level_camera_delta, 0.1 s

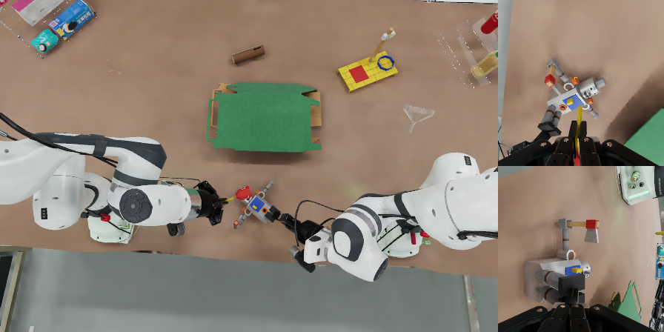R 103 980 95, -65 63 43, -51 -78 36, 0. L -73 888 128, 42 90 15, -36 1 93, 6. Camera 1114, 1 96 26, 100 -1 0

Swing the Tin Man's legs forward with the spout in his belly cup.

R490514509500500497500 L491500504501501502495
